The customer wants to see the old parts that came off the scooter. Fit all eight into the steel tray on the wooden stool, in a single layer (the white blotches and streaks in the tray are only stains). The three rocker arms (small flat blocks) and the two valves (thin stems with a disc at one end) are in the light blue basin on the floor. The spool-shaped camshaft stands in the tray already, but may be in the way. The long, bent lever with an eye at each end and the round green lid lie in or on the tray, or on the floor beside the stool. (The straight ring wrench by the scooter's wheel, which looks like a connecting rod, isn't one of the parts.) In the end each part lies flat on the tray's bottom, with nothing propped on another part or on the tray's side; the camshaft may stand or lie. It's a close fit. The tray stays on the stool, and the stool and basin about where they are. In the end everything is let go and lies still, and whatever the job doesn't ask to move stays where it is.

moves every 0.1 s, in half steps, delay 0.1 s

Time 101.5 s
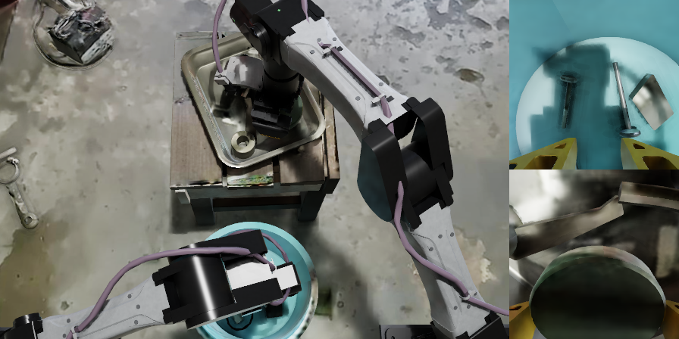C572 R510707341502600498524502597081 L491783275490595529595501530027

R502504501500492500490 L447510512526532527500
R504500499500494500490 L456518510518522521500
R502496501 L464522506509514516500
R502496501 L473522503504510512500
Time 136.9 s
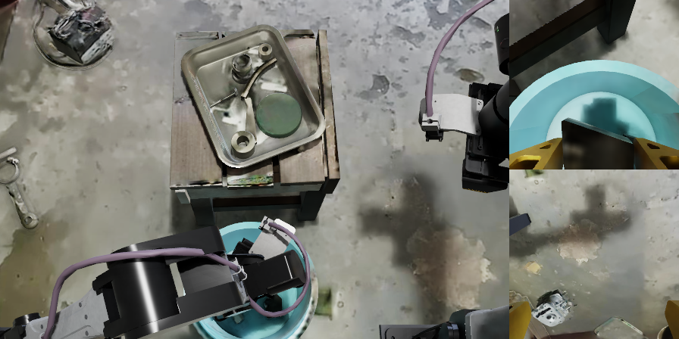C572 R580679311502600498519501598091 L503752284522586546587504451042

L504352506494538498490
L502354505492540497490
L500356511495540496490
L504356518496542494490
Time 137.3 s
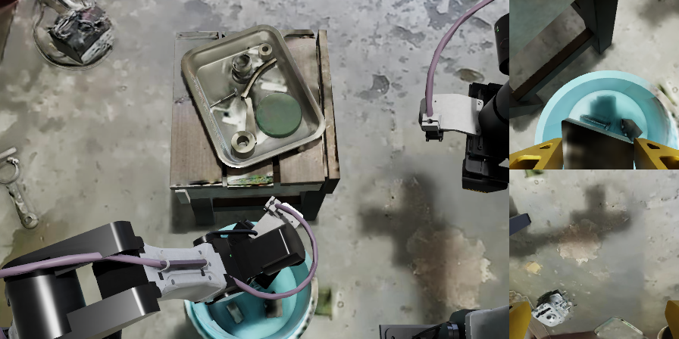C572 R580679311502600498519501598091 L502729286526588539578505437042

L510352538498546489490
L514348556499550485490
L506362579500552483490
L500378589502556484490
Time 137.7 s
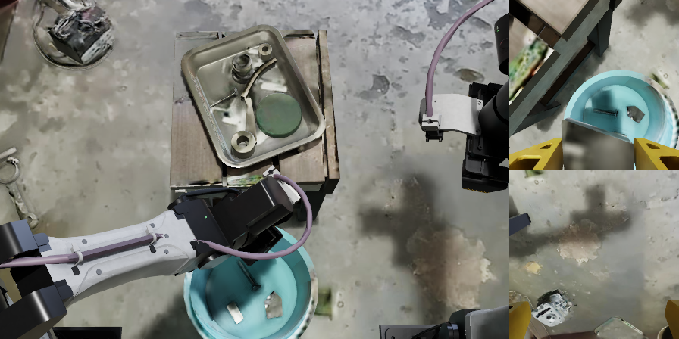C572 R580679311502600498519501598091 L499710293531590531566503425042

L494408587502554484490
L495430577504552482490
L498448570504548484490
L501470543500538487490
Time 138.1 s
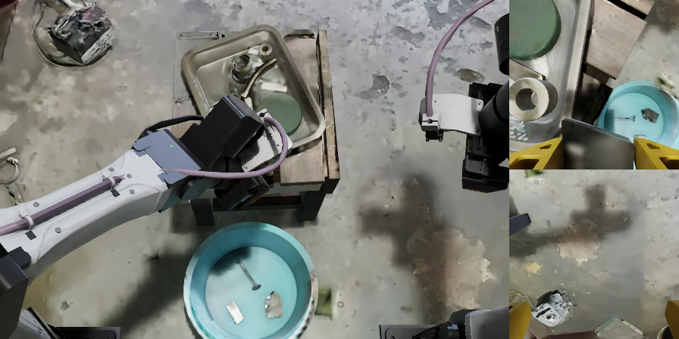C572 R580679311502600498519501598091 L495697310539588526552502415042

L499480544500534489490
L495482556500532487490
L490480575501532485490
L493482555502526488490
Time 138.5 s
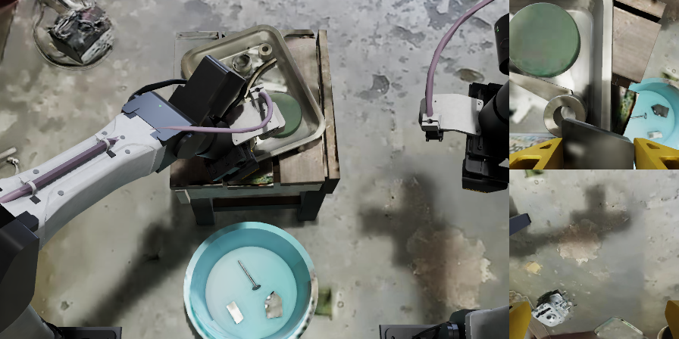C572 R580679311502600498519501598091 L493697320543588520541501409042

L496482552503528486490
L493482559503528486490
L490482573504530484490
L485488576504528484490
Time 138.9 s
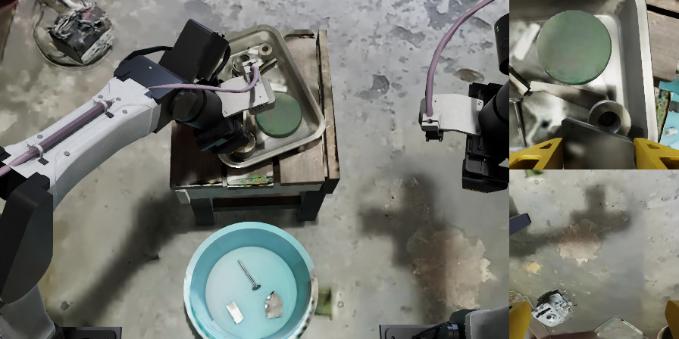C572 R580679311502600498519501598091 L490697331546587516532500405042

L492490563504528484490
L499490549504526484490
L503488533504522484490
L506494519503516486490
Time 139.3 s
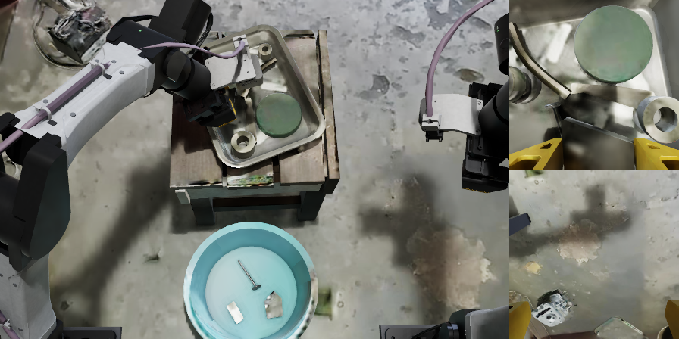C572 R580679311502600498519501598091 L486700342549587512524500403042

L509498510502512488490
L511502506500508489490
L511502506502506490490
L511502506501506492490
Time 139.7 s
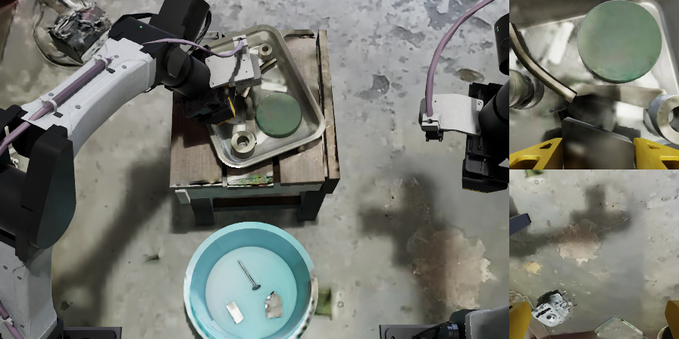C572 R580679311502600498519501598091 L486702343549586511520501402042

L509496503499506491490
L508500501498504493490
L508500501501504492490
L508498501501504492490
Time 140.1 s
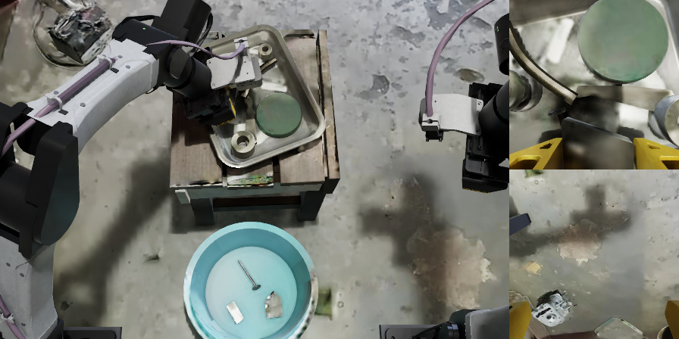C572 R580679311502600498519501598091 L487704344549586511520501402042

L505498498498504493490
L505500493496504494490
L504500495496502494490
L504498495498504493490
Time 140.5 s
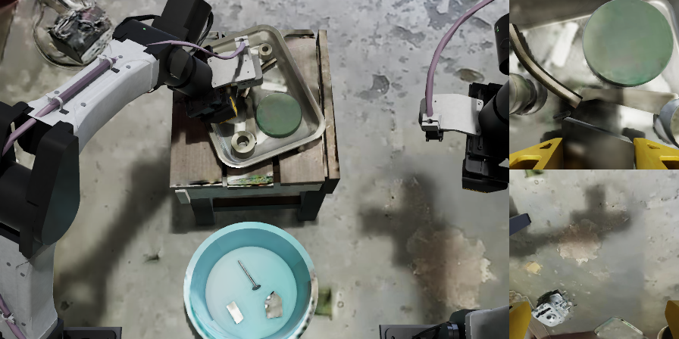C572 R580679311502600498519501598091 L487704345550586512520502402042

L504496495498504493490
L504496495498504493490
L503496492498504493490
L503496492498504493490
L503496492496504494490
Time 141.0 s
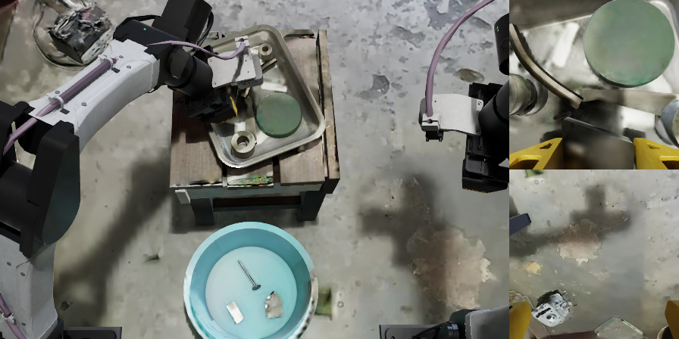C572 R580679311502600498519501598091 L487704345550586512520502402042

L503496491496502494490
L503496492496502494490
L503496492496504494490
L503496492496504494490
L503496492496504494490
L503496492496504494490
L503496492496504494490
L503496492496504494490
L503496492496502494490
L503496492498502493490
L504496495498502493490
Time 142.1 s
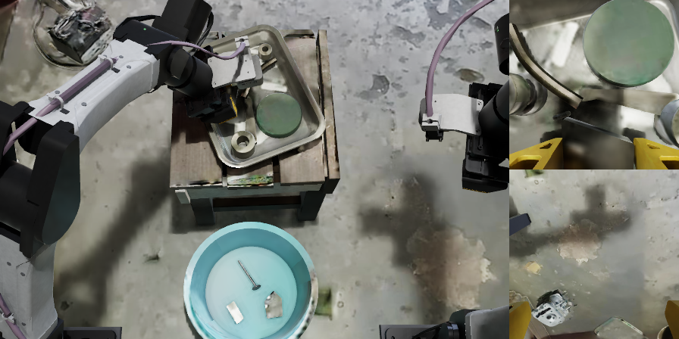C572 R580679311502600498519501598091 L487704345550586512520502402042

L503496492498504495490
L502496490496504494490
L503496492496504494490
L503496492496502494490
L503496492498502495490
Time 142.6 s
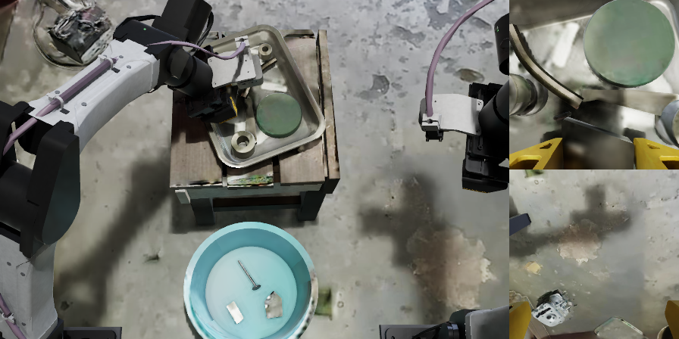C572 R580679311502600498519501598091 L487704345550586512520502402042

L503496492498502493490
L503496492498504495490
L505504491496504494490
L506510489496502494490
L506510489496502494490
L507514488496502494490
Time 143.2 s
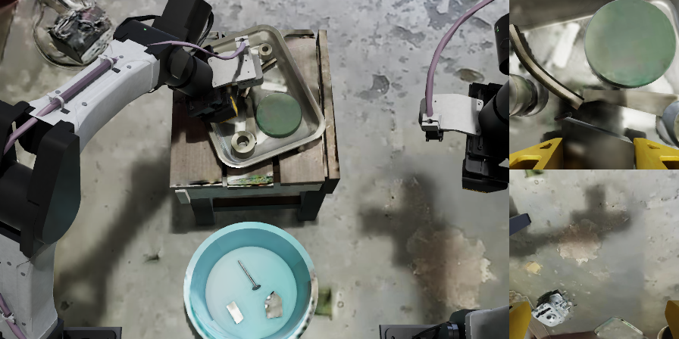C572 R580679311502600498519501598091 L487704345550586513520503402042

L504522482495502496490
L505524481493502495490
L506526479493502495490
L508526479493502495490
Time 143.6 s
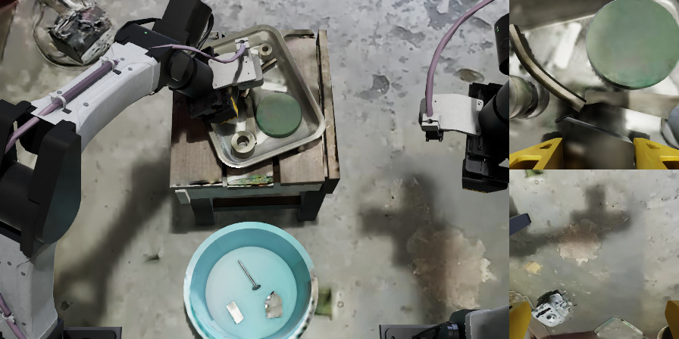C572 R580679311502600498519501598091 L487706345551585514520504402042

L508522479492502497490
L507516481492502497490
L504512482493502495490
L504510484493502495490
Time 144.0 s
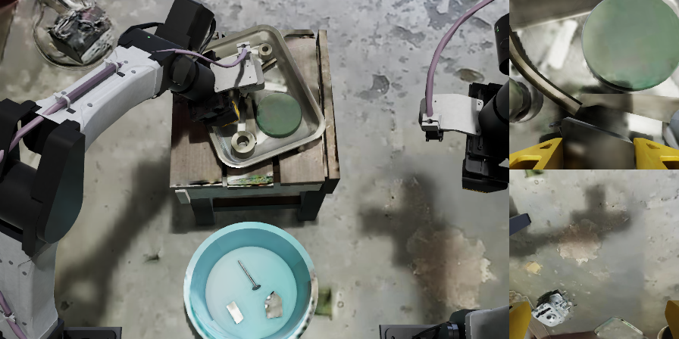C572 R580679311502600498519501598091 L488708345551585513520503402042

L504510484493502495490
L504508484493502495490
L504508484493502495490
L504508484493502495490
L504508484493502495490
L504508484493502495490
L503508486495500496490
L503504491
L502500494
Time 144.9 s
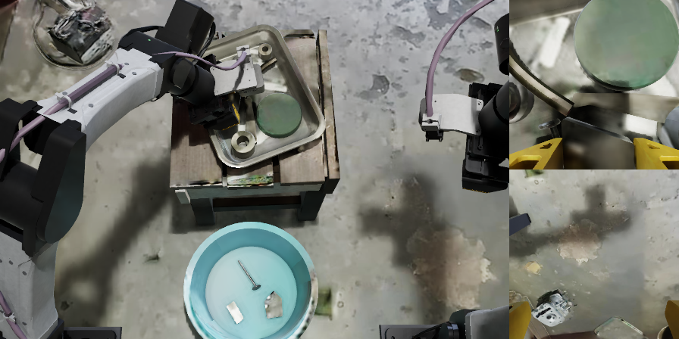C572 R580679311502600498519501598091 L488709343551585511519501402042

L503496497
L503496497
L503496499
L503494499
